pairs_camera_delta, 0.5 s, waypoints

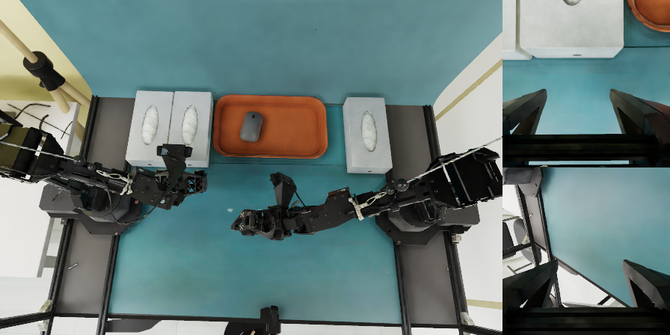R -18 159 843, -72 21 67, 70 26 67, 65. L -198 19 970, 1 -26 96, 100 3 0, 65. Camera 1021, 0 -33 -95

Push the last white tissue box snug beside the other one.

done
